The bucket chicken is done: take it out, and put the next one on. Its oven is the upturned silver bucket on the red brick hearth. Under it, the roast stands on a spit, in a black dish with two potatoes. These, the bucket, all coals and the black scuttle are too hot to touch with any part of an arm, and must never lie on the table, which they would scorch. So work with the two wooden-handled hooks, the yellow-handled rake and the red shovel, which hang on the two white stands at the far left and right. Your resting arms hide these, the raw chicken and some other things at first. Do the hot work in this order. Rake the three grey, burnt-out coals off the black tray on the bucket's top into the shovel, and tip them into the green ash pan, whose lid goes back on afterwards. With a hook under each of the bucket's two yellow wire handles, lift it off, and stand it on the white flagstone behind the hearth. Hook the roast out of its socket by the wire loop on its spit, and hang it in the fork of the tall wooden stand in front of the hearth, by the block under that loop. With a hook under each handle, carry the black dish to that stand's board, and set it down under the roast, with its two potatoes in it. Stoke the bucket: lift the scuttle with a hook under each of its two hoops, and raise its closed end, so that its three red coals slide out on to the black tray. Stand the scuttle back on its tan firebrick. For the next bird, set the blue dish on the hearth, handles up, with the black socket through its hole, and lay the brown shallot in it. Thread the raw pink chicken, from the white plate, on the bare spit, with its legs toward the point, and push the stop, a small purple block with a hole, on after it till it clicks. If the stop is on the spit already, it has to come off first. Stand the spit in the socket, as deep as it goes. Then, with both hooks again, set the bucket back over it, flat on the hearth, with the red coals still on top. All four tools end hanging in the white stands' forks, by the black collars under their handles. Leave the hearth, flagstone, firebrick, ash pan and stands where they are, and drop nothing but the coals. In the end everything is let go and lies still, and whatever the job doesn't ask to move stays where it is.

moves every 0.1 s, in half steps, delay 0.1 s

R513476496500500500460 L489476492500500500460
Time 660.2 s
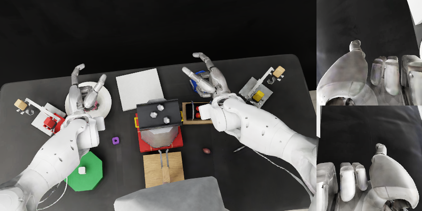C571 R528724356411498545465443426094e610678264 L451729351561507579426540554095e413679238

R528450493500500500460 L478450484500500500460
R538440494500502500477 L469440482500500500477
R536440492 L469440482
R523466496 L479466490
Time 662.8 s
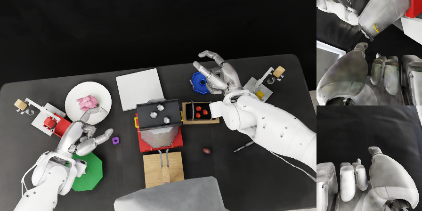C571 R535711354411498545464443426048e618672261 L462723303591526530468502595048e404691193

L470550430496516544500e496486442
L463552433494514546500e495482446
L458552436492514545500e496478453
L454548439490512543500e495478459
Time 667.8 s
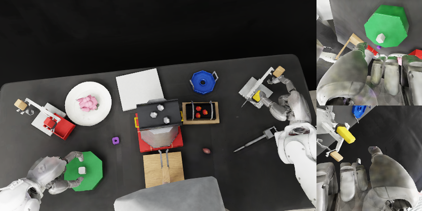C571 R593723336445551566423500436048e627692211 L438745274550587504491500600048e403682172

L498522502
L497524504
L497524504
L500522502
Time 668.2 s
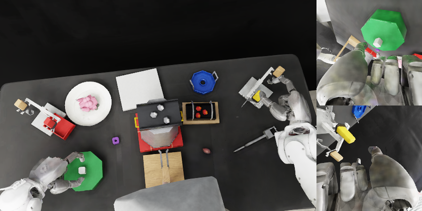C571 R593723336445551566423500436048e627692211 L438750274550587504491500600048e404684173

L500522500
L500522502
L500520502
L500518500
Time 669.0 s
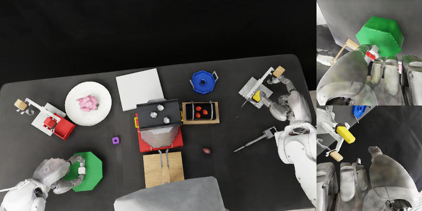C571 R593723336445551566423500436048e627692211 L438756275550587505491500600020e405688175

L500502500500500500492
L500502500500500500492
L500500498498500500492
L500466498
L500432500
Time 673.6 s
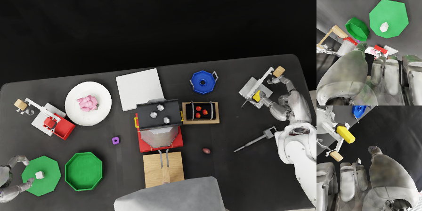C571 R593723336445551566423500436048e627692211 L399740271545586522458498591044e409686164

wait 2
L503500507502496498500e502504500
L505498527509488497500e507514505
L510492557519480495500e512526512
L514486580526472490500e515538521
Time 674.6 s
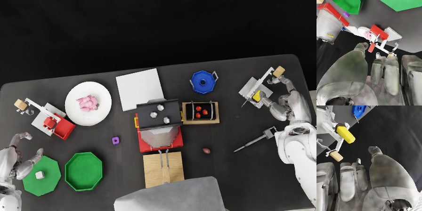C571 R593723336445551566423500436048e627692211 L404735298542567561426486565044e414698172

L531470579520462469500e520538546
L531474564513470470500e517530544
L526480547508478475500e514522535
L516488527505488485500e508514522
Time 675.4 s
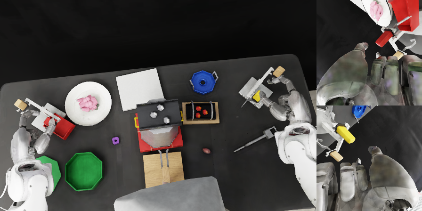C571 R593723336445551566423500436048e627692211 L412730313538549578410499544044e419706182

hold
R498510502 L500504500
R495520503500498500500 L500508500
R495524503 L502510500
R495524503 L502510500
R495524503500498500500 L500510500
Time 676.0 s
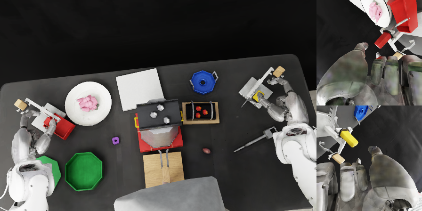C571 R593727336445551566423500436048e626694212 L412731313538549578410499544044e419706182

R495522505 L500510500
R495524503 L502512500
R495524503 L502512500
R495524503500498500500 L500514500
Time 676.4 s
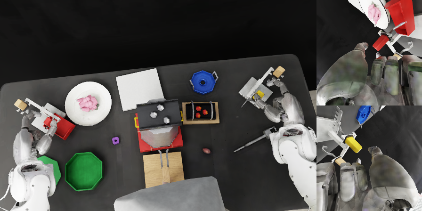C571 R592733337444551565424500435048e624696213 L412734313538549578410500544044e420707183

R498522502 L500516500
R498522502 L500518500
R498522502 L500518500
R498522500 L500518500
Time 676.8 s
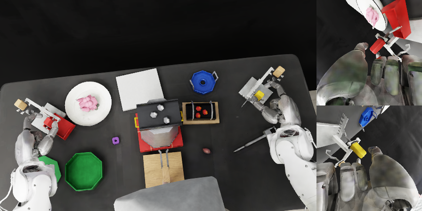C571 R592737337444552565425500434048e622698213 L412737313538549578410499544044e421707183

R500522500 L502518500
R500512500502500500460 L502512500498498500460
R500502500502500500460 L500504500498498500460
R500500500500500500480 L500500500500500500481
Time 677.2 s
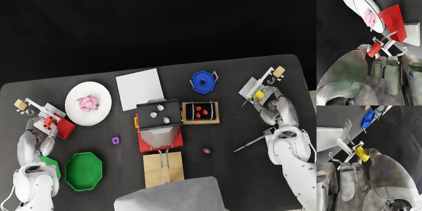C571 R592740337444551565424501434018e621700214 L412740313537550578410500543018e421708184

R498500500500500500488 L500500500500500500487
R498500500500500500488 L500500500500500500487
R500500500500500500488 L500500500500500500487
R502490500 L498490498
R502482498 L497480495
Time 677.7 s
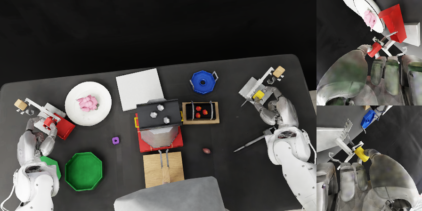C571 R591740337444551565424501434015e621699214 L412740313537550578410500543015e421708183

R505488495 L492488488
R507498493 L489498482
R507500493 L488500478
R508500491 L488500478
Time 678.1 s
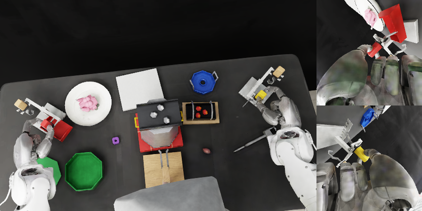C571 R593738336444551565424501435015e622698212 L410738310537550578410500543015e420706181

R510500492 L487500480
R510500492 L487500480
R508500491 L488500478
R508500491 L488500478
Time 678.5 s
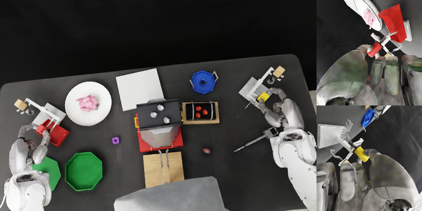C571 R595738334444551565424501434015e623697211 L407738305537550578410500543015e419704177

R510496492 L487496480
R512494490 L489494480
R531472473 L478472462
R548450456 L467450443
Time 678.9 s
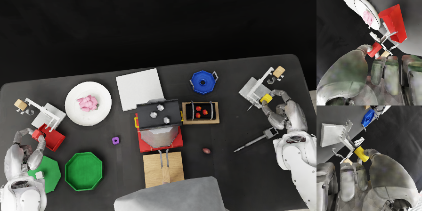C571 R598736332444551566424501435015e625694208 L404736300537550579410500543015e418702172

R533428461 L479426456
R515412474 L493410472
R475414483 L528412493
R442424486 L560422506
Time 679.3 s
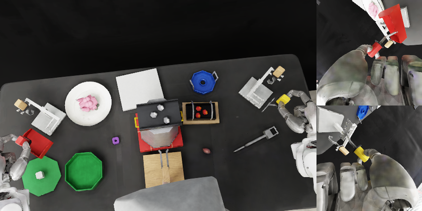C571 R601717325444551565424500435015e631684200 L403717293537550578410500543015e416694163

R463456493 L537456507
R490490496 L508488501
hold
hold
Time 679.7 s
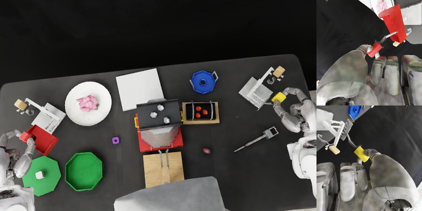C571 R596712324444551565425501434015e632682200 L408711294537550578410500543015e415693163

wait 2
L513502506500506498490e501504506
L546504524501518496490e502518523
L588502544503536492490e503532543
L626494555504552489490e503540563
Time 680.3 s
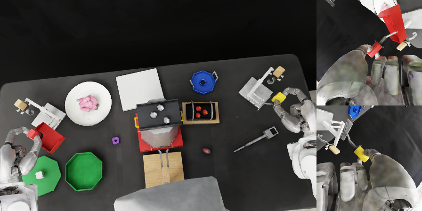C571 R596712324444551565425501434015e632682200 L415712297546549574415502552015e415696167

L655482554506562487490e504542580
L667468546508566487490e505536588
L663458531510568492490e502526592
L644456515509562494490e501516586
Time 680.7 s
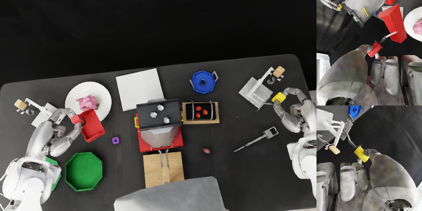C571 R596712324444551565425501434015e632682200 L448709307579541546448505585015e416703182

L607464503507548497490e502508567
L563476499504530499490e501504543
L522488500502512498490e501500516
L504496501
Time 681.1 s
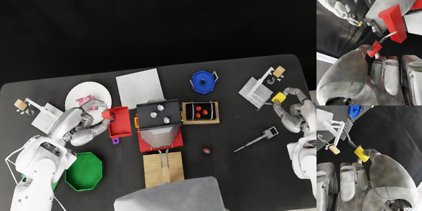C571 R596712324444551565425501434015e632682200 L467703308590538522475503597015e416705195

hold
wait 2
R494500501500498502490e498504502
R475500504497492504490e493516507
R448496507495484507490e487530516
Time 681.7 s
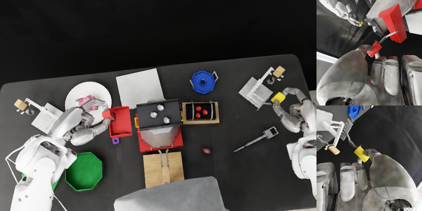C571 R594712324442551563426499433015e631685201 L467703308590537521476503597015e416705195

R421490510496478510490e479542525
R397482510496470511490e472552534
R377470507498464510490e466556545
R361458504501458508490e460556556
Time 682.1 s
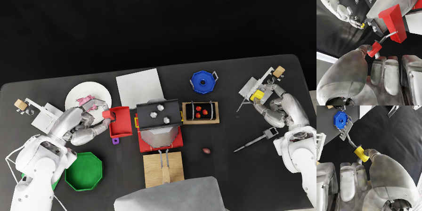C571 R576710326428549550440492421015e626692206 L467703308590537521476503597015e416705195

R352446496501452506490e456554567
R352434488506450503490e452546575
R356428477508450499490e452536579
R369430469511452496490e452526579
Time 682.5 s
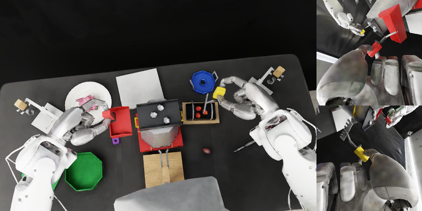C571 R545699324414546522472492404015e617702220 L467703308590537521476503597015e416705195

R388434466512456492490e455516573
R411444466512464492490e462508564
R436458472511474494490e472502546
R462476483507484495490e483500527
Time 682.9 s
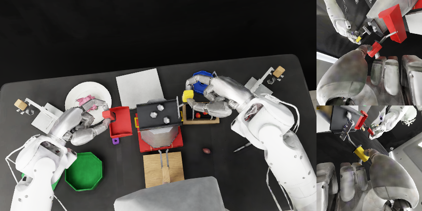C571 R523687317413550500500500400015e609706233 L467703308590537521476503597015e416705195

R485490493502494498490e494500513
hold
hold
hold
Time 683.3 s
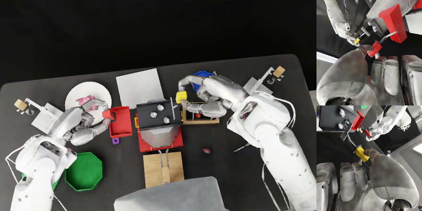C571 R520685316414551497505502400015e607706236 L467703308590537521476503597015e416705195

hold
R500510500 L508500499
R502522500 L514500500
R502526500 L516500503
R502526500 L513500504
R502524500 L514500502
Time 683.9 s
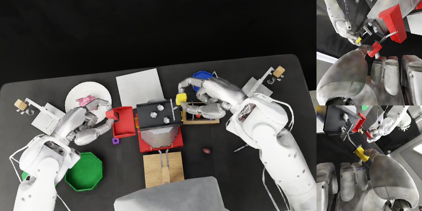C571 R520689316414551497505502400015e608706234 L470703308590537521476503597015e417706196

R500524500 L516500503
R500522500 L516500503
R500520500 L516500503
R490514498 L510500504
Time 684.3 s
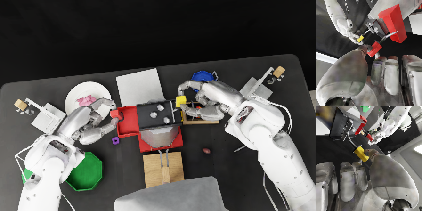C571 R520694316414551497505502400015e608707233 L474703308590537521476503597015e418707197

R480508497 L504500503
R478502496
R478498498
R476498498
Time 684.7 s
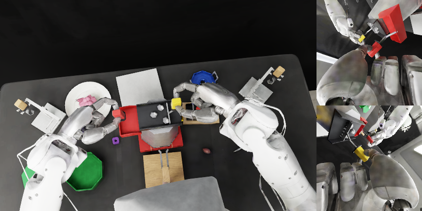C571 R516695315414551497505502400015e606708233 L474703309590537521476503597015e419707197

R476498496
R476500496
R476500498
R476498498
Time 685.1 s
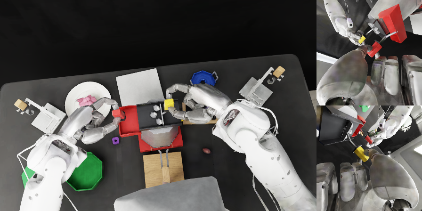C571 R511695315414551497505502400015e603709234 L474703309590537521476503597015e419707197

R476498498
R476500498
R478500496
R478498496
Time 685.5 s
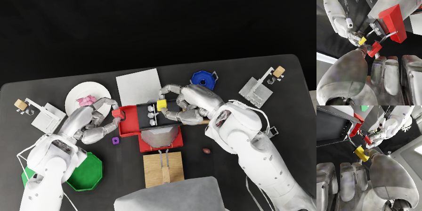C571 R506695314414551497505502400015e600710236 L474703309590537521476503597015e419707197

R476498498
R476500498
R476500496
R476498496
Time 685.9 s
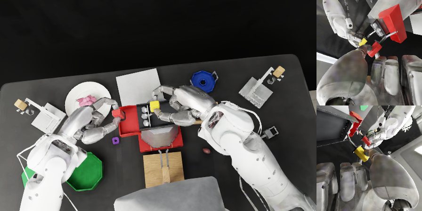C571 R501695313414551497505502400015e597711237 L474703309590537521476503597015e419707197

R476498498
R476500498
R476500498e472510499
R476498498e470512497
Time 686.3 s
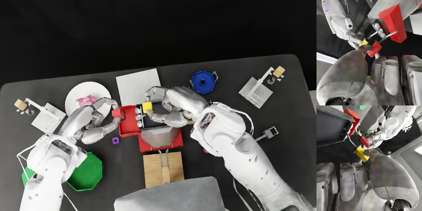C571 R496695313414551497505503400015e593712238 L474703309590537521476503597015e419707197

R476498496
R492492499 L492498499
R508486501 L482496497
R528468503 L468480494
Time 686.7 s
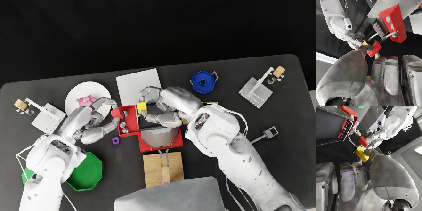C571 R493694312414551497505502400015e590713239 L473702309590537522476503597015e418707197

R540452505 L461466493
R551436509 L453454492
R557428508e505490515 L447448491
R534458504e499496508 L467470494
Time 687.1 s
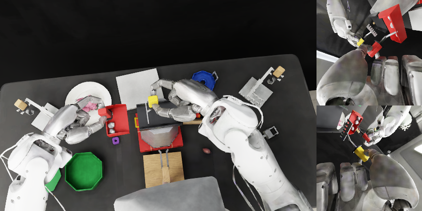C571 R503683313414551497505502400015e592711241 L464695307590537521476503597015e415704196

R506490501 L492494499
hold
hold
hold
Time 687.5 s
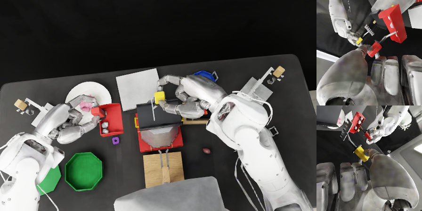C571 R505680314414551497505502400015e592711242 L461692307590537521476503597015e413702195

hold
L494504499e501502496
L477518494503496496490e509508481
L454538484505492495490e517516460
L436560472503488492490e526518442
L420580456503484494490e533516427
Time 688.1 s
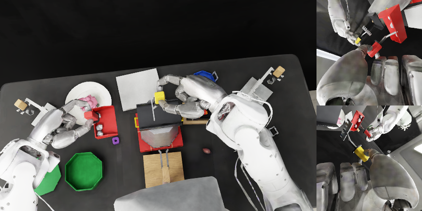C571 R505680314414551497505502400015e592711242 L454698304590535526472501596015e416704189

L410594435502480498490e538512413
L405604414498480502490e541502408
L409604397495484503490e540494410
L418594388493486505490e537486415
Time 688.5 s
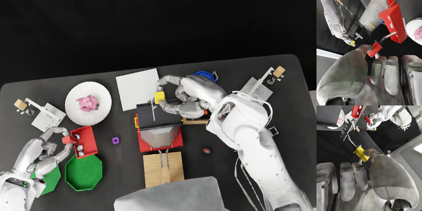C571 R505680314414551497505502400015e592711242 L435717289586534538460500591015e423705172

L432578391493488507490e533480427
L451558408493492507490e526482444
L472534442495496505490e516488468
L490512478e504494489
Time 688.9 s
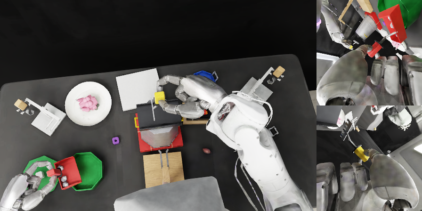C571 R505680314414551497505502400015e592711242 L422733268581541542453502588015e429702158

hold
hold
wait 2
L509500506494500511490
L521502510490500523490
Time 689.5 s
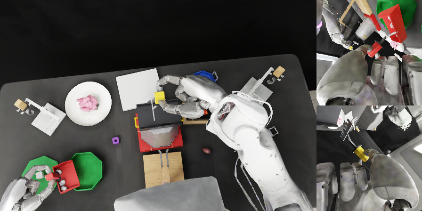C571 R505680314414551497505502400015e592711242 L422733268580542542453502588015e430701157

L523502510490500525490
L521502510488500524490
L521502510488500524490e485482491
L523502508490500525490e485484491
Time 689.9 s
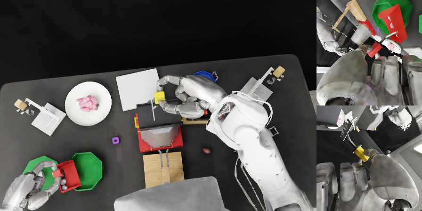C571 R505680314414551497505502400015e592711242 L426733270571559538452501588015e429700155

L523502508490500525490
L523502508490500525490
L521502508490500523490
L519502507490500521490
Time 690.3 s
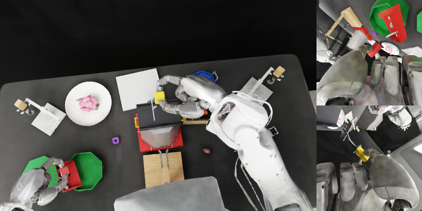C571 R505680314414551497505502400015e592711242 L431733272559574533452499588015e427697155

L519500509492500521490
L519500509492500521490
L519502507490500521490
L519502507490500523490
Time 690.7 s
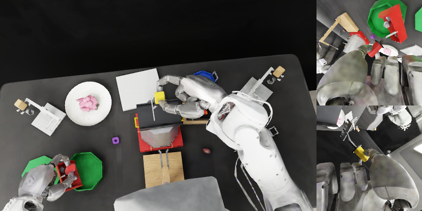C571 R505680314414551497505502400015e592711242 L435734274546584528452498588015e425697156

L511500506496500513490
hold
hold
hold
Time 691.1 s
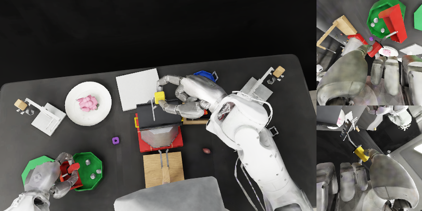C571 R505680314414551497505502400015e592711242 L437734274540588525452497588015e424697157

L481478493506500487490
L464456486510500475490
L459450481511500471490
L459450481511500470490
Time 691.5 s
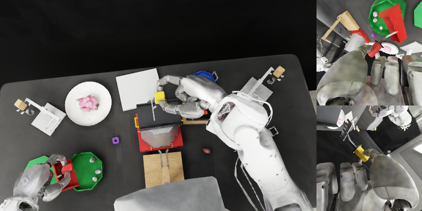C571 R505680314414551497505502400015e592711242 L431726272552580530452498588015e425696155

L461448481511500471490
L462444483511500473490
L479466490507500485490
L494492497
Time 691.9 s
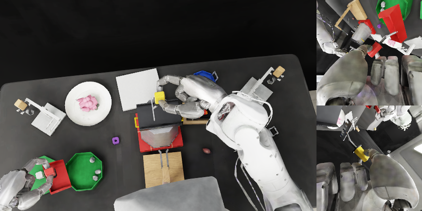C571 R505680314414551497505502400015e592711242 L424717269565568535452500588015e426696153

hold
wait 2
L484508511502492498490e505510507
L444528543509468495490e520536524
L405552577516442491490e540564548
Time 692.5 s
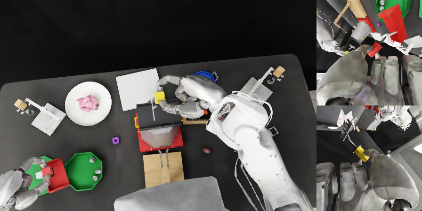C571 R505680314414551497505502400015e592711242 L421718271563566541447499584015e428698155

L396572593519432485490e551578570
L416580597516434480490e552576584
L448570586512448480490e547558581
L478542557506468487490e531534556
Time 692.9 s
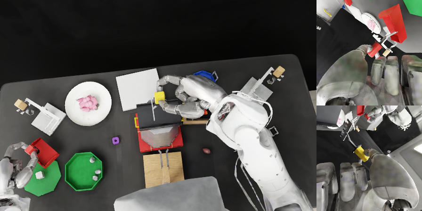C571 R505680314414551497505502400015e592711242 L401735292541552575412501548015e437712169

L494514523503488494490e512514522
L499502504
hold
hold
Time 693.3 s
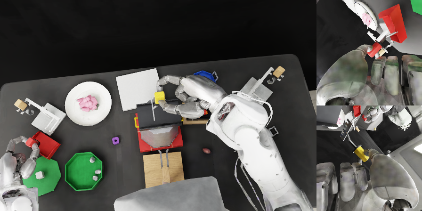C571 R505680314414551497505502400015e592711242 L401737295538550578410502543015e440715174

hold
R509502508500504502490e501502494
R536508529499512506490e501508480
R572522555498524512490e503516462
R609538574496536513490e504520444
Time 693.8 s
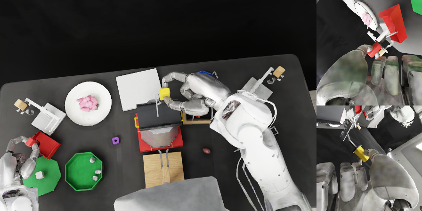C571 R511681318412548502498502400015e592712239 L401737295538550578410502543015e440715174

R645558578496546513490e506520432
R676578572496552510490e506518420
R702596552495554503490e507514414
R717604526496554497490e507508412
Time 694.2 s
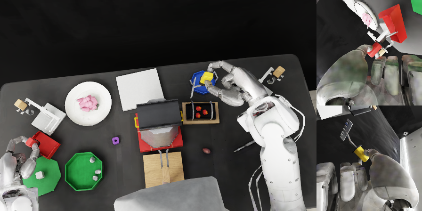C571 R550696335416541536460498409015e594716222 L401737295538550578410502543015e440715174

R717604500495550491490e507502414
R703596475494544489490e506498422
R676580460496538487490e504494432
R633560458496528487490e501494447
